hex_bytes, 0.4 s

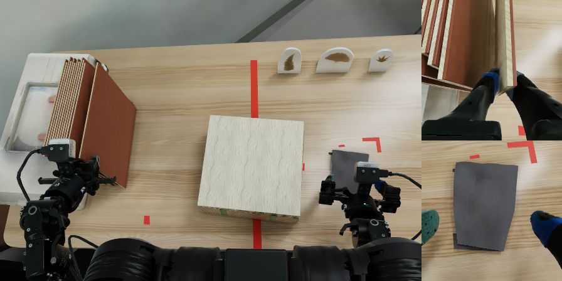R 250 884 244, 12 67 73, 99 -3 -13, 94. L -340 743 268, 9 64 76, 100 -9 -4, 5. Camera 928, -10 92 38, 99 11 0

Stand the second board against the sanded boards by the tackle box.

80080080080080080000880F808800804804806C9D
